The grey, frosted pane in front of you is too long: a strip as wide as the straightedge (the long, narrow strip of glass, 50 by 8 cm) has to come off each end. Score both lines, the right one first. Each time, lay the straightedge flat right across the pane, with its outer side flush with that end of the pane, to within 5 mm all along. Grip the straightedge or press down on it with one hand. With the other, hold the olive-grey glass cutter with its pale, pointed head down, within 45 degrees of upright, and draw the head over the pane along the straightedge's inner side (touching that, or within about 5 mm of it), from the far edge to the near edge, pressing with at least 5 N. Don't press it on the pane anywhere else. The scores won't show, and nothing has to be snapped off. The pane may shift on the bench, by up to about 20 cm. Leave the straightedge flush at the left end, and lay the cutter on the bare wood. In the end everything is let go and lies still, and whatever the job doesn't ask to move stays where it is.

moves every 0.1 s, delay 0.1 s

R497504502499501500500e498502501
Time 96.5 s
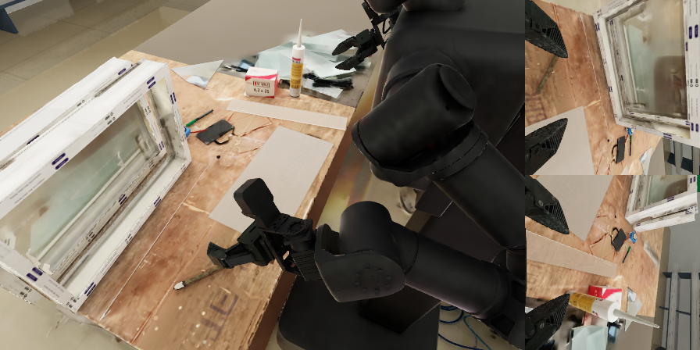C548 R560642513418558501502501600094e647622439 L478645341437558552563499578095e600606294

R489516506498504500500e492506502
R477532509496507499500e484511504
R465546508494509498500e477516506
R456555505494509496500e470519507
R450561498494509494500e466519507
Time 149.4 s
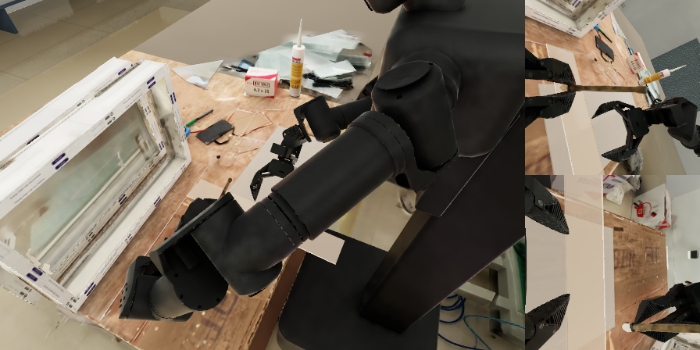C548 R503696384465564432411500546095e603635458 L469676381529540587584534457010e493595301

R498501498 L498502498
R497501498e494499505 L498502498
R497501498e494499506 L498502498
R498501500 L497501498
R498501499 L498502498
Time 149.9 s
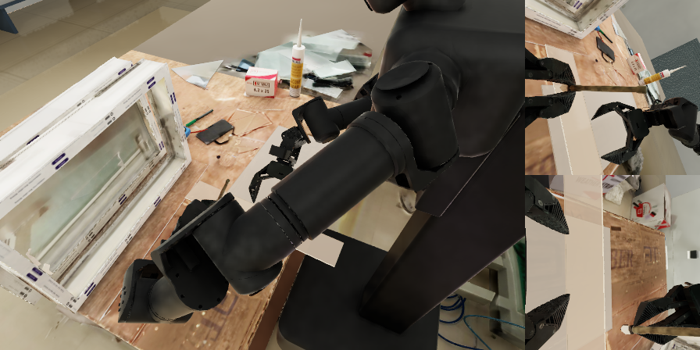C548 R502696382465564432411500546095e602635458 L468676380529540587584534457010e493596301

R498501499 L498502498
R498501499 L499502499
R499501501
R499501502
R499501502
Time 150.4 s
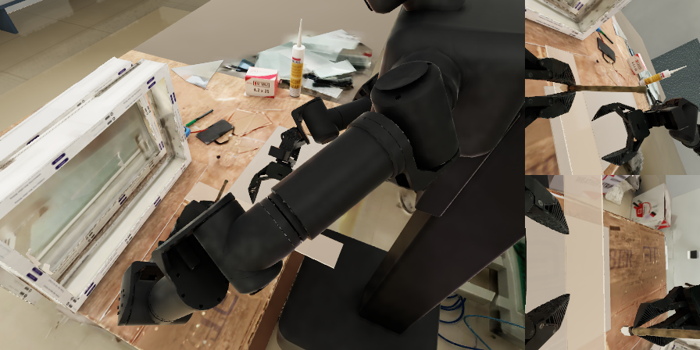C548 R502696382465564432411500546095e601635458 L467677379529540587584534457010e493597302

R499501502
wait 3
R499500499
R498500497
R498500496
R499500495
R499500495
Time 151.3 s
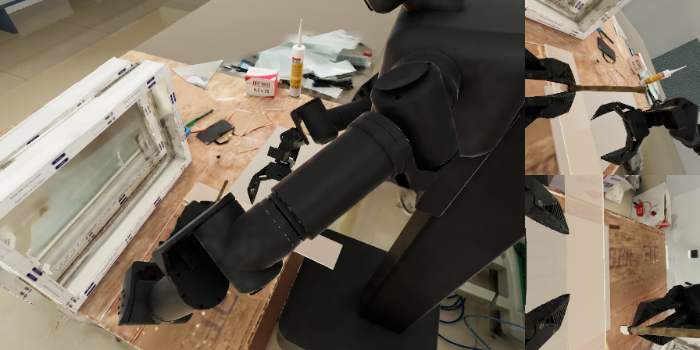C548 R501697381465565432412500547095e600636457 L467677379529540587584534457010e493597302

R499500495e495499504
R499501496e494499505
R499501497
R499501497
R499501496
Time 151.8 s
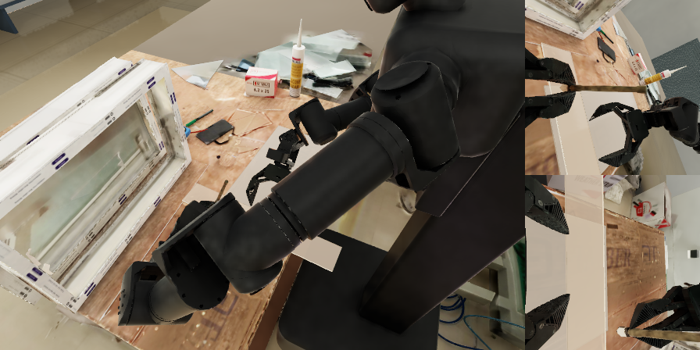C548 R500696380465565432411500547095e598635458 L467677379529540587584534457010e493597302

R500501495
R500501495
R500501496
R501501498e497499504
Re497498505
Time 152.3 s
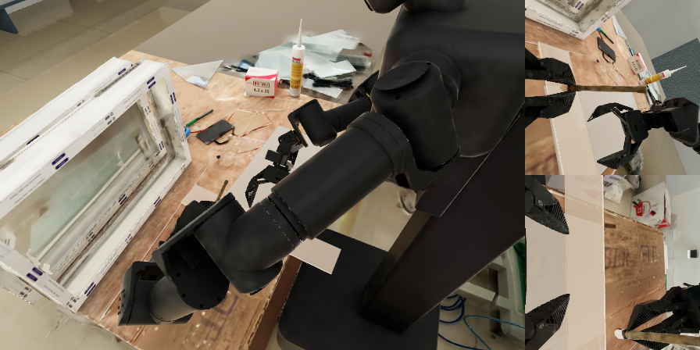C548 R499696378464564432412500547095e597636457 L467677379529540587584534457010e493597302

hold
hold
hold
R500496501
R500493503
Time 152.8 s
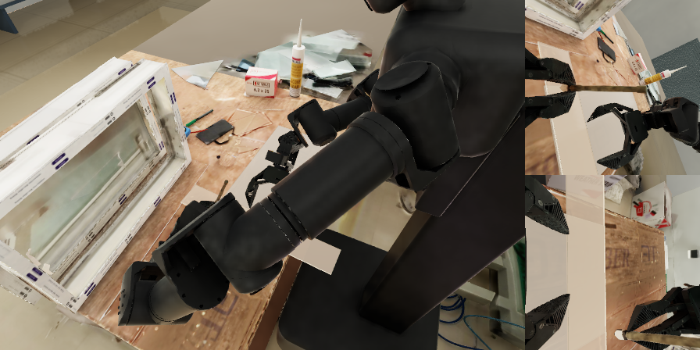C548 R500697378465565433412500547095e596635458 L467677379529540587584534457010e493597302

R494487507499500501474
R487483512499500501474
R483486512500501501460
R483490510500501501463
R485493507499500501475
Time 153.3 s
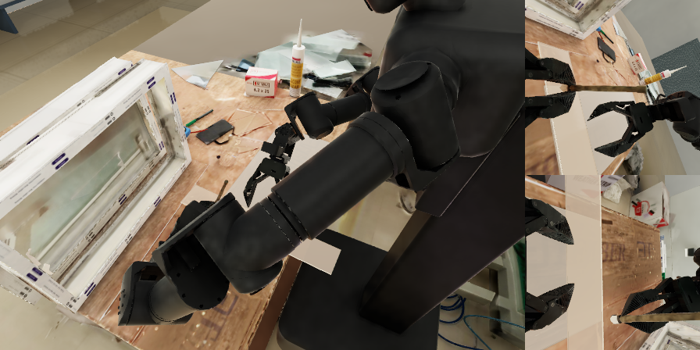C548 R496692382464564432412500547061e595634460 L467677379529540587584534457010e493597302

R485494508499500501487
R485493507e488496508
R484493507499501501500e488496508
R488496506
R490498506500501501485
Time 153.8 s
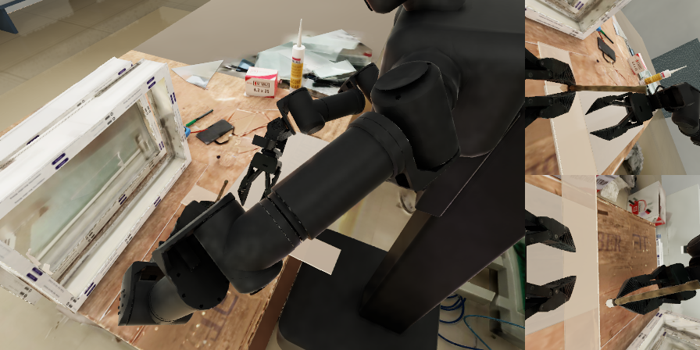C548 R490689385464563431412501547043e590633462 L467677379529540587584534457010e493597302

R487498506499500502485
R484497508499500502488
R484497508499501501495
R484496507
R484497507e487495506
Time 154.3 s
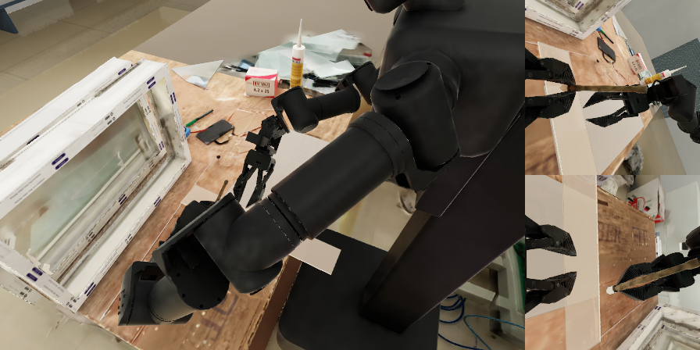C548 R484689388463562431412500548028e586632463 L467677379529540587584534457010e493597302

R483497507499501501500e487494507
R486497507
R488498507499500501487
R486498505499500501487
R484498507499501501490
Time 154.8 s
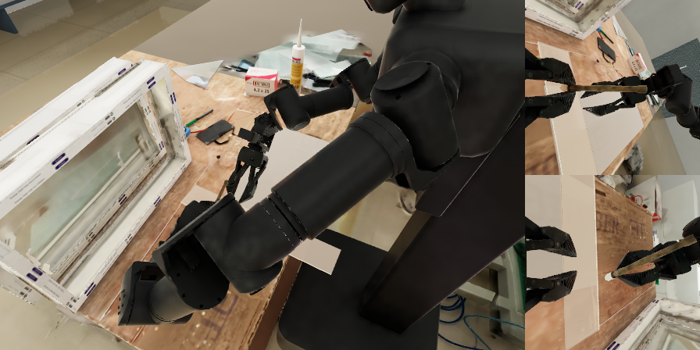C548 R478689391462561430412501548022e582631464 L467677379529540587584534457010e493597302

R484496507
R484497508499501502500
R483497507
R484498507498501501500e486493505
R486497506e487492507
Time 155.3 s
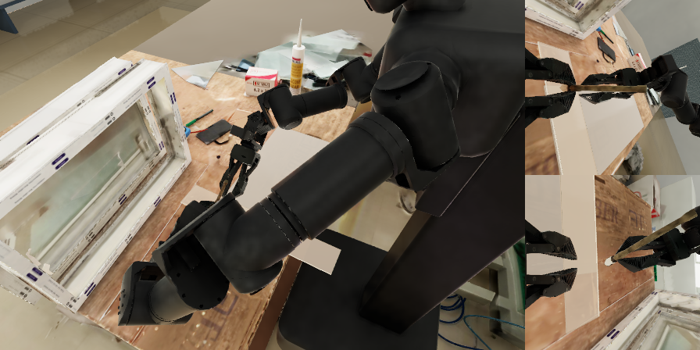C548 R472689394460559429413500549016e577630463 L467677379529540587584534457010e493597302

R486499509500500501492
R486499507500500501492
R485498506499500501494
R486497505
R486497506
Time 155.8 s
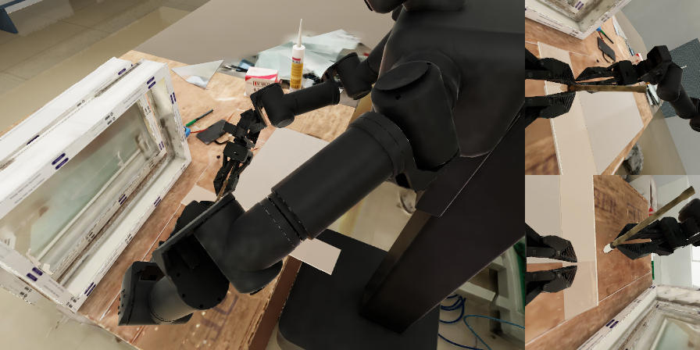C548 R466689397460557429413501549006e572627464 L467677379529540587584534457010e493597302

R488497505499501501500
R488497504e490493505
R490498504e490492506
R492498506
R493499505500501501500
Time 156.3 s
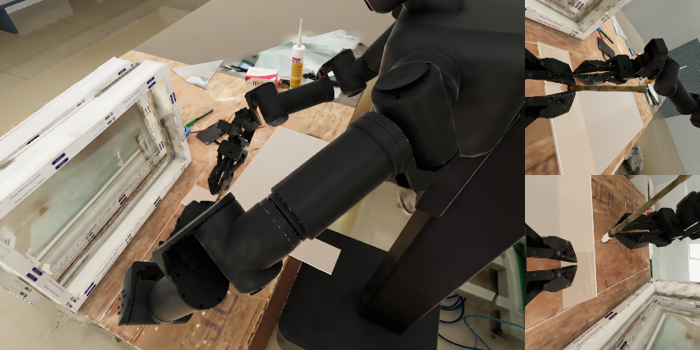C548 R461689399459556428413501550005e567625465 L467677379529540587584534457010e493597302

R493500503
R493500502
R492498502499500502500
R493498502e492494504
R494499503e492493505
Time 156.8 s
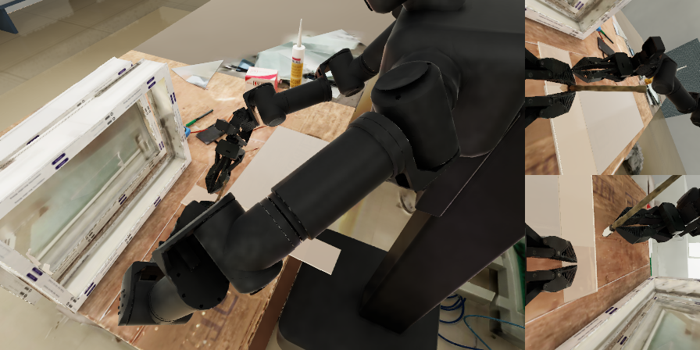C548 R459690400458555428414500551005e565624464 L467677379529540587584534457010e493597302

R495500504
R495500504
R495500502
R495500500499500500495
R497500499499500500495
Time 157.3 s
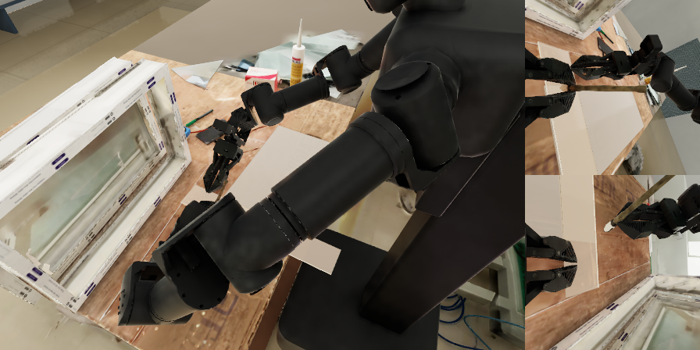C548 R457691402458555428414500551002e563622465 L467677379529540587584534457010e493597302

R497501500
R497502501e495495503
R498502501e495495505
R499503503
R499504503
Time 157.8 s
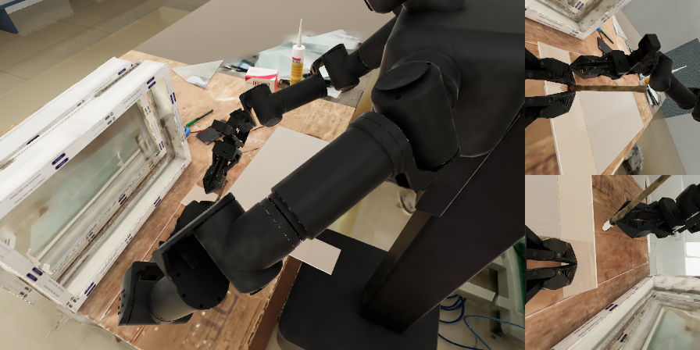C548 R456691401458554427414501550000e561621464 L467677379529540587584534457010e493597302

R499505503
R500504503
R501504503
R501504503
R501504503
R501504503
R501504503
R501504503
R501504503
R501504503 L503502507
R501504503 L505504515
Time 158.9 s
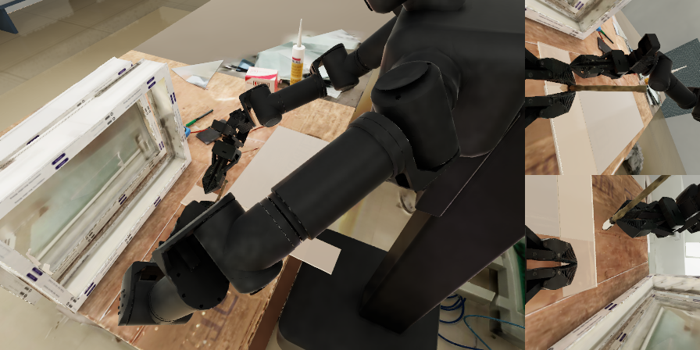C548 R456691401458554427414500550000e560621464 L467677379528540587584534457010e493597302

R501504503 L509505525
R501504503 L509505528
R501504503 L507502520
R501504503 L505502516
R501504503 L504504516
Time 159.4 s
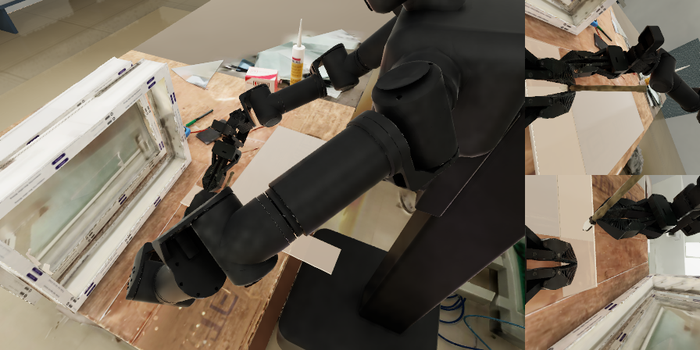C548 R456691401458554427414500550000e560621464 L470680389528540587584534457010e492597305

R501504503 L506503517
R501504503 L504502513
R501504503 L502501510
R501504503 L502501508
R501504503 L502501507
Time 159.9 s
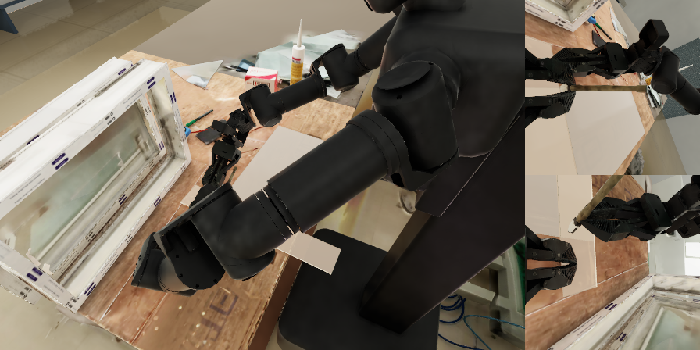C548 R456691401458554427414500550000e560621464 L472682395528540587584534457010e491598307

R501504503 L502501507
R501504503 L502501506
R501504503 L502501506
R501504503 L501501506
R501504503 L502501505
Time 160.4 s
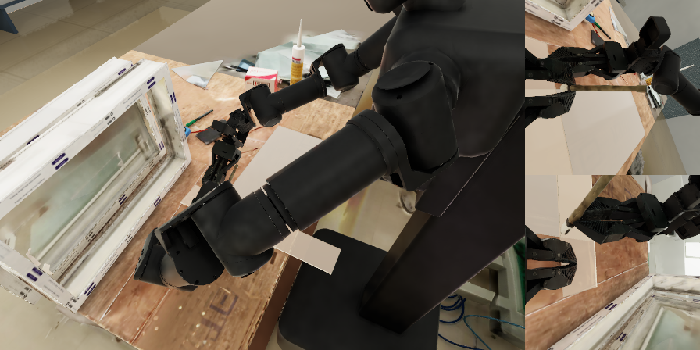C548 R456691401458554427414500550000e560621464 L472682398528540587584534457010e491599309

R501504503 L501500502
R501504503
R501504503
R501504503
R501504503
R501504503
R501504503
R501504503
R501504503 L500502499
R501504503 L500504499
R501504503 L501506498
R501504503 L502506499
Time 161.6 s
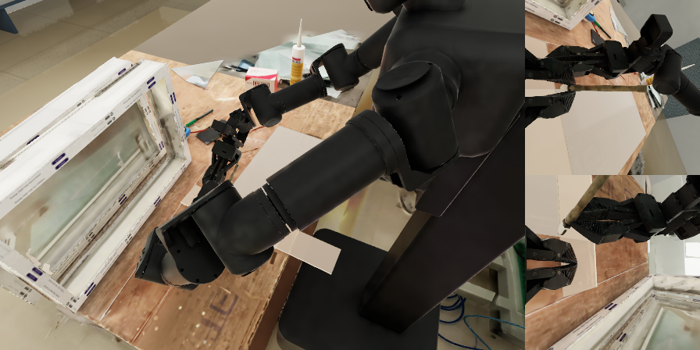C548 R456691401458554427414500550000e560621464 L473684399528540587584534457010e491599310

R501504503 L501505499
R501504503 L501505500
R501504503 L500505500
R501504503 L501504500
R501504503 L500503500
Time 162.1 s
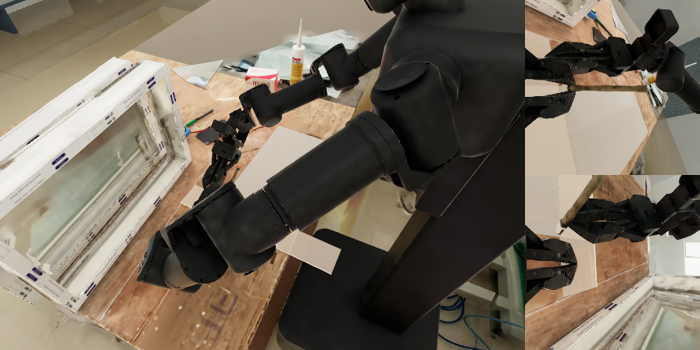C548 R456691401458554427414500550000e560621464 L473686398529540587583534457010e492602311

R501504503 L500503500
R501504503 L500503500
R501504503 L501502500
R501504503 L501502500
R501504503 L501502499
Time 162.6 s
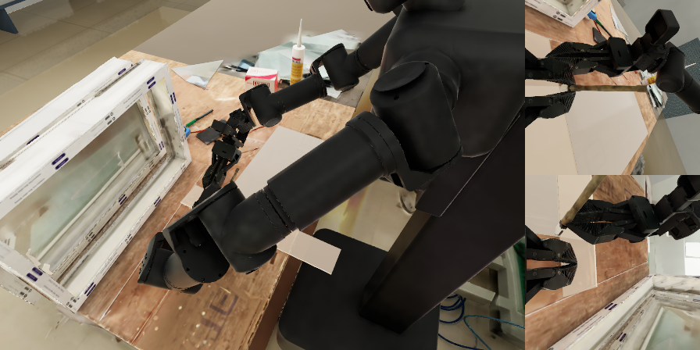C548 R456691401458554427414500550000e560621464 L473686398528540587584534457010e492603312

R501504503 L501502499
R501504503 L501502499
R501504503 L501502499
R501504503 L501502499
R501504503
R501504503 L500502499
R501504503 L500502499
R501504503 L499503499
R501504503 L499504499
R501504503 L499505498
R501504503 L500507497
R501504503 L502508495
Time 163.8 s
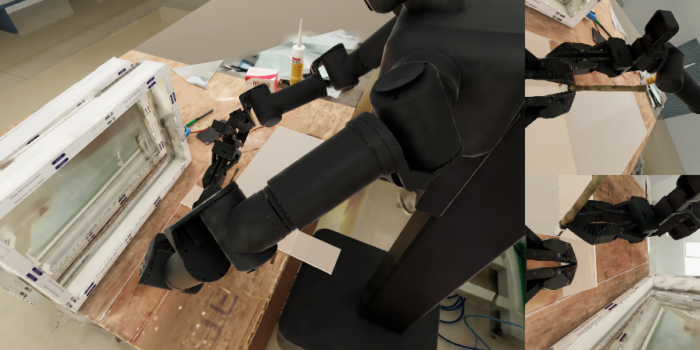C548 R456691401458554427414500550000e560621464 L473686399529539588583535457010e493604313

R501504503 L505508494
R501504503 L508508492
R501504503 L512509490
R501504503 L515509488497502500491
R501504503 L516509488497502499491
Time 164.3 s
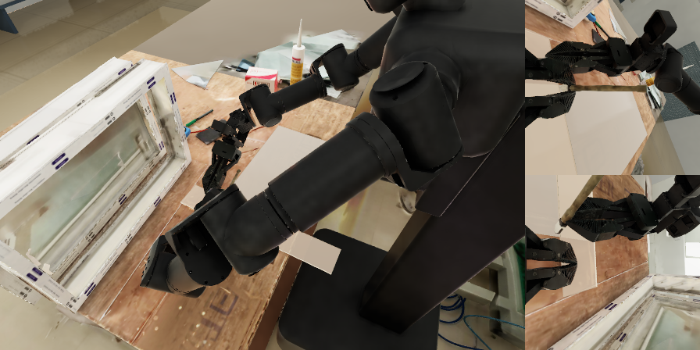C548 R456691401458554427414500550000e560621464 L474686398527538589584536459010e493604311

R501504503 L516508488497502499491
R501504503 L516509488497502500491
R501504503 L516509488497502500491
R501504503 L516509488497502499491
R501504503 L516509488497502499491
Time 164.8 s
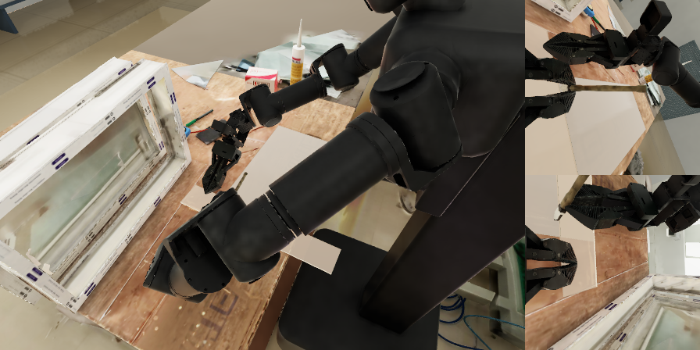C548 R456691401458554427414500550000e560621464 L479686395527538588584536459010e493601307

R501504503 L516509488497502500491
R501504503 L516509488497501500491
R501504503 L516509488497501499491
R501504503 L517509487497502499491
R501504503 L517509487497502500491
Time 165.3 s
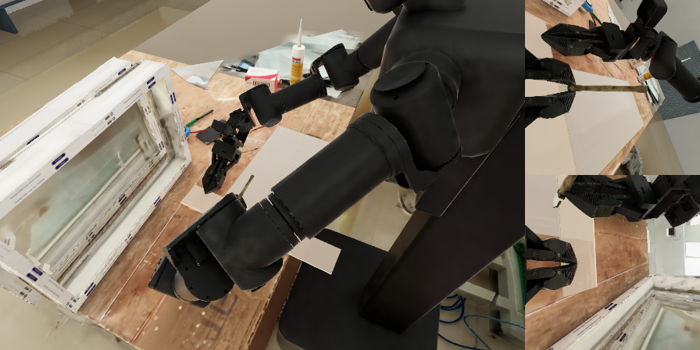C548 R456691401458554427414500550000e560621464 L484686393527537589584536459010e494599304

R501504503 L517509487497502500491
R501504503 L516508488497502499491
R501504503 L516508488497501499491
R501504503 L516509488
R501504503 L516509487
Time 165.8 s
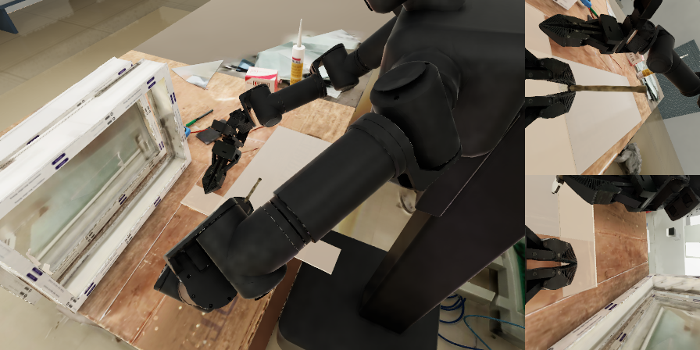C548 R456691401458554427414500550000e560621464 L489686390528538588584535459010e495598300

R501504503 L516509487498502500491
R501504503 L516508487498502500491
R501504503 L517508487497502499491
R501504503 L517509488497501499491
R501504503 L516509488
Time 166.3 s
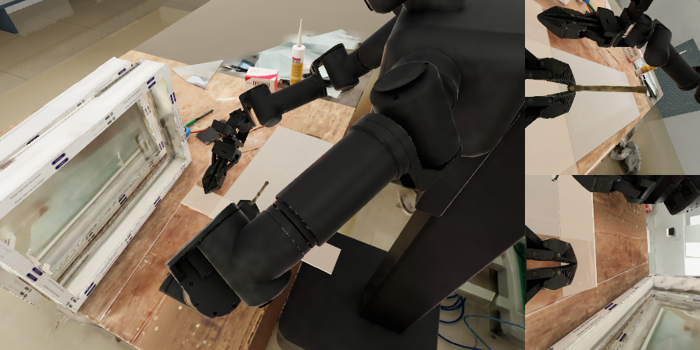C548 R456691401458554427414500550000e560621464 L493686387528537588584536459010e496596297

R501504503 L517508488497501500491
R501504503 L517508487497502500491
R501504503 L516508487497502500491
R501504503 L516509488
R501504503 L516508488
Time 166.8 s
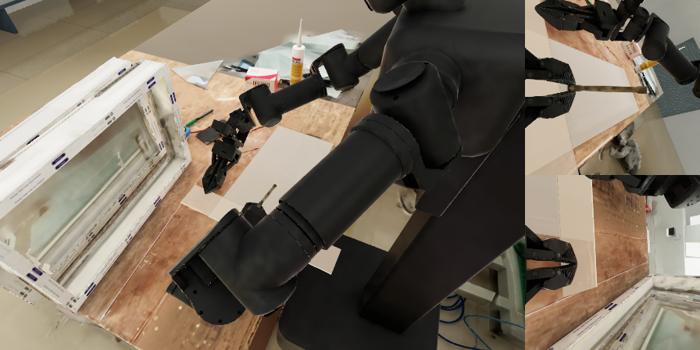C548 R456691401458554427414500550000e560621464 L498686385528538588583536458010e497595294

R501504503 L516508487
R501504503 L516508487
R501504503 L516508487
R501504503 L516508488
R501504503 L516508488
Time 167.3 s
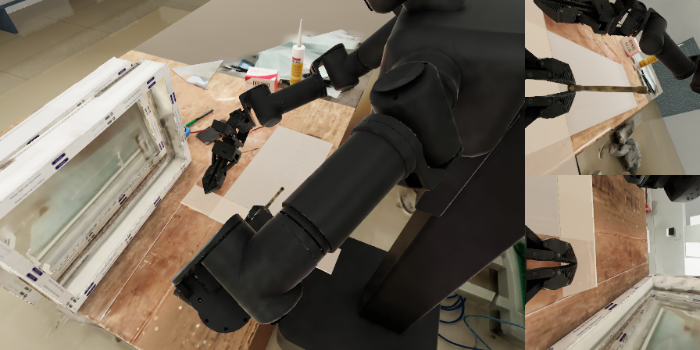C548 R456691401458554427414500550000e560621464 L503686382528538588583536458010e499594291

R501504503 L516508488
R501504503 L517508487
R501504503 L516508487
R501504503 L516508487
R501504503 L516509488
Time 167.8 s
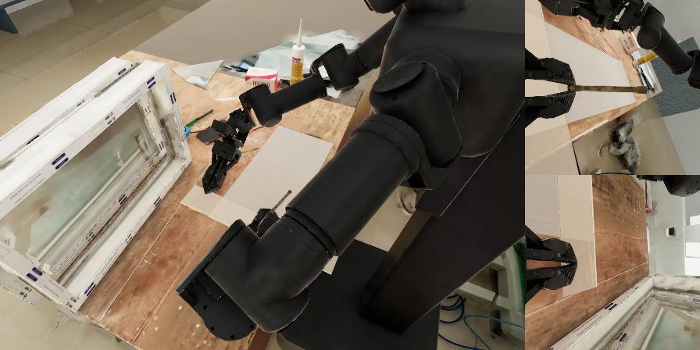C548 R456691401458554427414500550000e560621464 L508686380528538588583536458010e501592289

R501504503 L516508488
R501504503 L516508487
R501504503 L516508487
R501504503 L516508487
R501504503 L516508487
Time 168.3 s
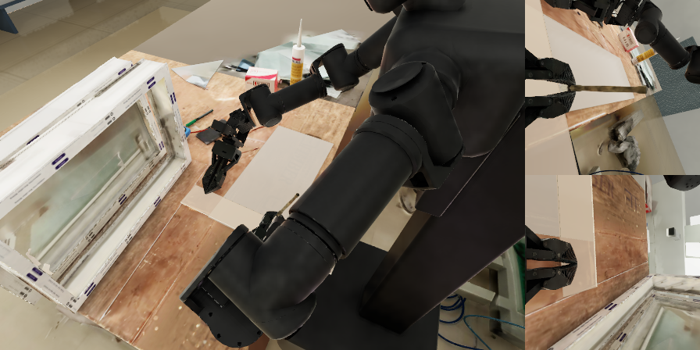C548 R456691401458554427414500550000e560621464 L513686377528538588584536458010e502592286

R501504503 L516508487
R501504503 L516508487
R501504503 L516508487
R501504503 L515508488
R501504503 L512508489
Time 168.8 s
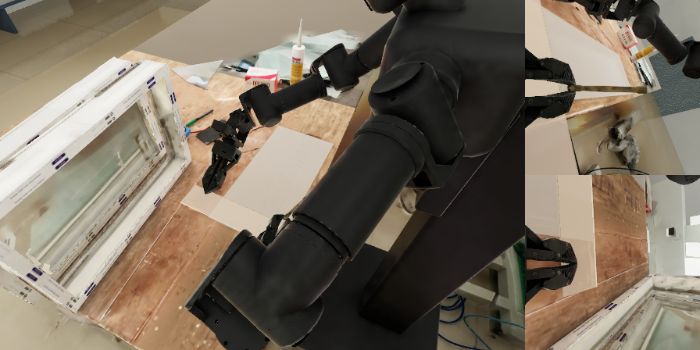C548 R456691401458554427414500550000e560621464 L518686375528538588584536458010e504591284

R501504503 L510508490
R501504503 L510508490
R501504503 L511508490
R501504503 L510508490
R501504503 L510508490
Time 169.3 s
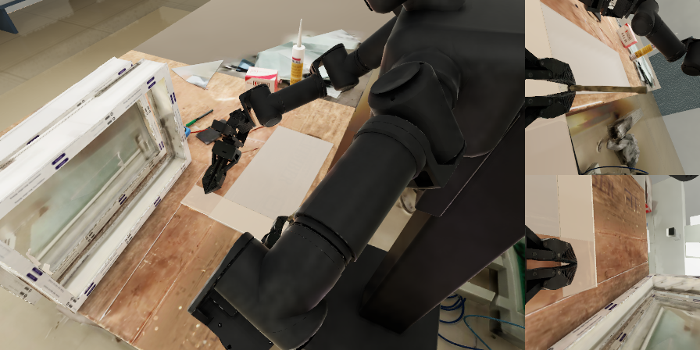C548 R456691401458554427414500550000e560621464 L520686373528538588584536458010e504590283

R501504503 L510508490
R501504503 L508508491
R501504503 L507508492
R501504503 L506508492
R501504503 L506508492
R501504503 L505508492
R501504503 L505508492
R501504503 L505508492
R501504503 L505508492
R501504503 L505507494
R501504503 L504506496
R501504503 L503504498
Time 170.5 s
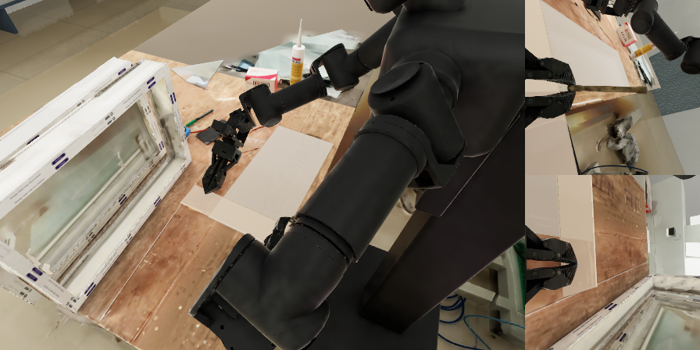C548 R456691401458554427414500550000e560621464 L522686373528538588584535458010e505590283

R501504503 L501501501
R501504503 L498496503
R501504503 L496491505
R501504503 L496485505
R501504503 L497481505
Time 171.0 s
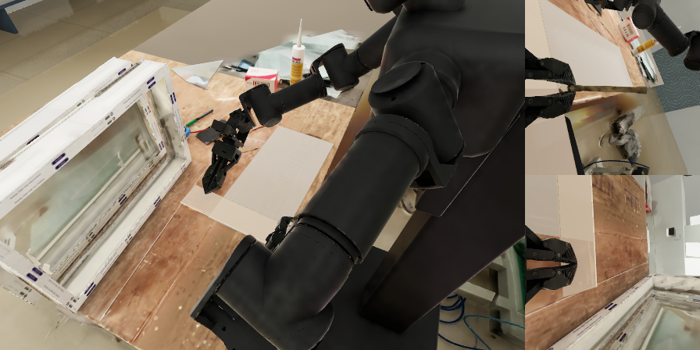C548 R456691401458554427414500550000e560621464 L524686373530541586583534455010e506587281

R501504503 L493482502499499501491
R501504503 L490484499497499502491
R501504503 L482487493493499504491
R501504503 L475490488489498506491
R501504503 L468490485487498508491
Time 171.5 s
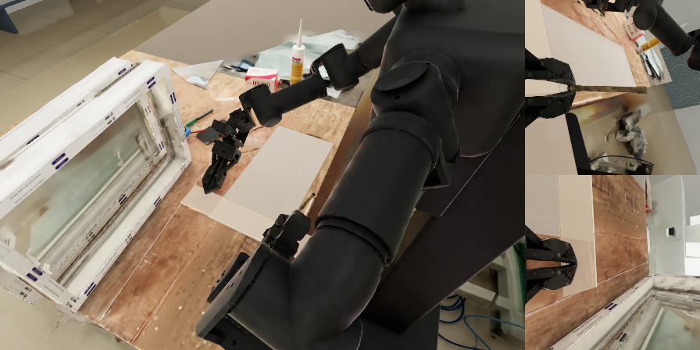C548 R456691401458554427414500550000e560621464 L520681369528551582582532452010e511579274

R501504503 L467491484486498508491
R501504503 L465491484485498509491
R501504503 L466492484485498509491
R501504503 L478491493492499506491
R501504503 L478492492492500506491
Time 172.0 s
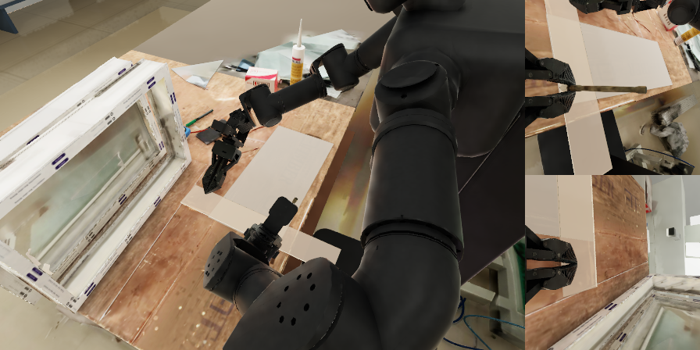C548 R456691401458554427414500550000e560621464 L506680359518574564580527446010e522569267

R501504503 L473496484487500507491
R501504503 L477494492492499506491
R501504503 L479493493492499506491
R501504503 L474496484486499507491
R501504503 L479494492491500505491
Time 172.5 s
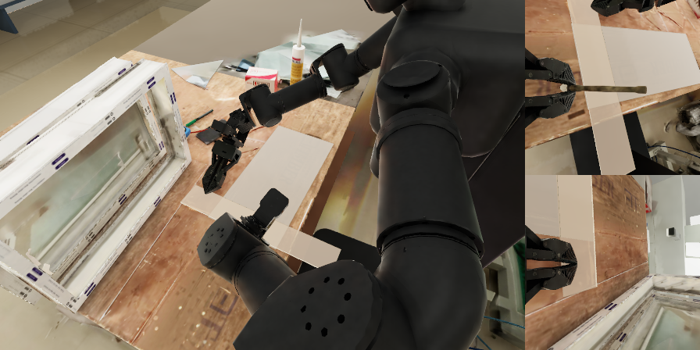C548 R456691401458554427414500550000e560621464 L494680349509589544578521441010e525567265

R501504503 L480495493492500505491
R501504503 L476499485487500507491
R501504503 L471501485484500509491
R501504503 L473503487484500508491
R501504503 L475505488485500508491
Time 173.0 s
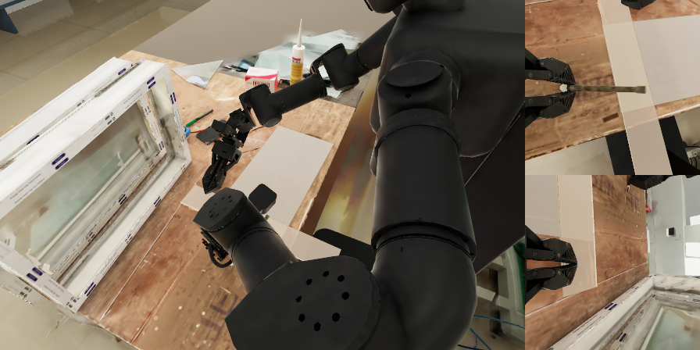C548 R456691401458554427414500550000e560621464 L484681341499597523577515438010e522568267

R501504503 L475506488485500508491
R501504503 L477508487484500507491
R501504503 L478510486483500507491
R501504503 L479510486484500507491
R501504503 L483510488486500506491
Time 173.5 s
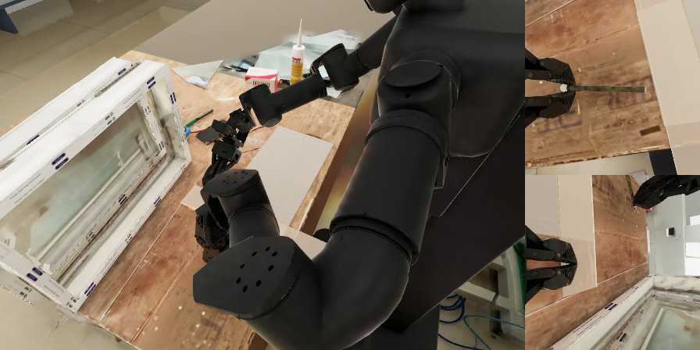C548 R456691401458554427414500550000e560621464 L470685331485599493576507436010e510574274

R501504503 L488508492491500503491
R501504503 L491508494493500502491
R501504503 L489507493493500503491
R501504503 L492507495494500503491
R501504503 L495505496496500502491
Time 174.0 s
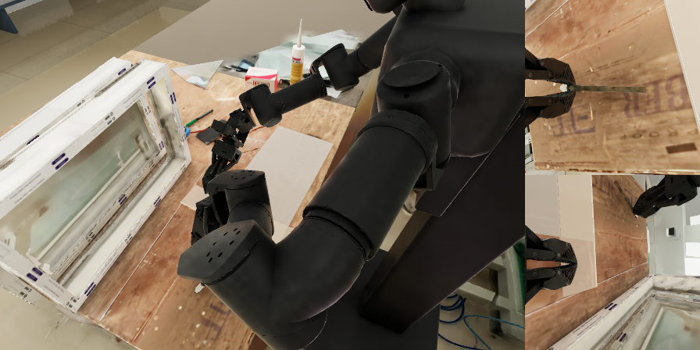C548 R456691401458554427414500550000e560621464 L464689326478594476577502436010e503579281

R501504503 L498505499
R501504503 L498506500499500500491
R501504503 L498506500
R501504503 L498505499499500500491
R501504503 L499503500
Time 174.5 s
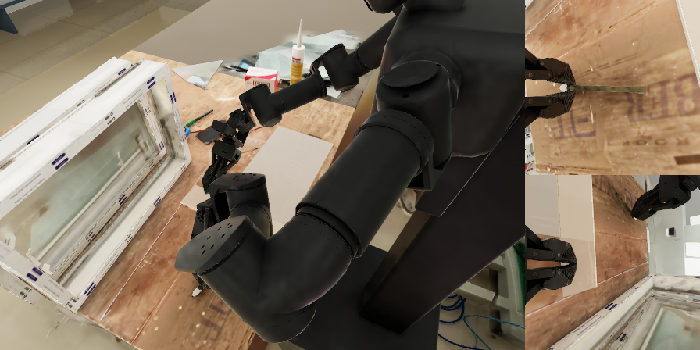C548 R456691401458554427414500550000e560621464 L463692325477594473577501436010e501581283

R501504503 L499504501
R501504503 L499505501
R501504503 L500504501
R501504503 L501502501
R501504503
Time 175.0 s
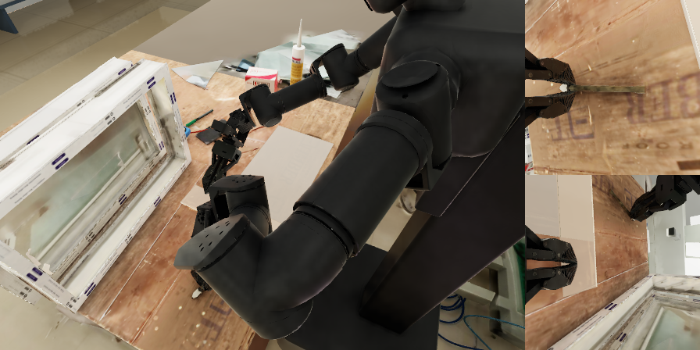C548 R456691401458554427414500550000e560621464 L462693325477593473577500436010e500582284

R501504503
R501504503
R501504503
R501504503
R501504503
R501504503
R501503503 L500500501500500500514
R501501503 L500500501500500500511
R501499503 L500500501500500500525
R501496502 L500499500500500500519
R501491502 L500495500500500500516
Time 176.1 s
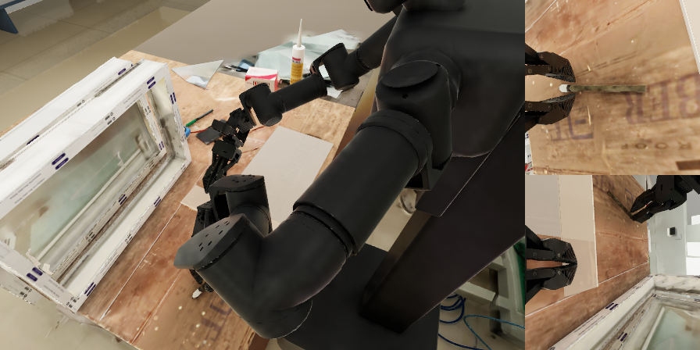C548 R456691402458555428414501551000e561620465 L463693325477593473577500436027e500581284

R501486501 L500491500500500500508
R502477503 L498478501
R503469505 L498468501
R504463507e510490526 L497460502
R505460508e510489526 L497457503
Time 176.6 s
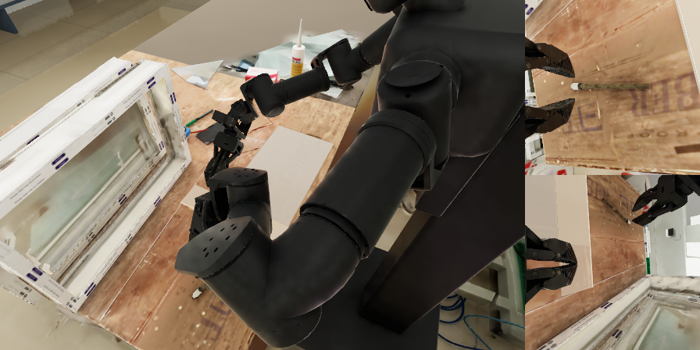C548 R458682403458555428414502551000e564619471 L463684325478593472577499436038e502578281

R505466508 L496463503
R503471505 L495470503
R500483503 L497483502
R498491501 L497493502
R498497501 L499498502
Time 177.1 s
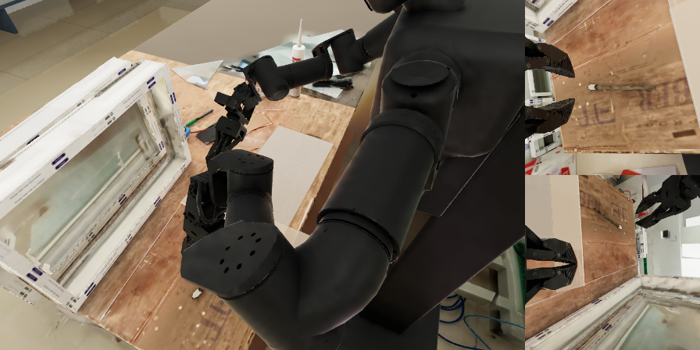C548 R461671405458555428414501550000e567616479 L463671325478594473577500436038e507574276

R498497500 L499498501
R498497500 L498498501
R498497500 L498498501
R499497500
R499497500
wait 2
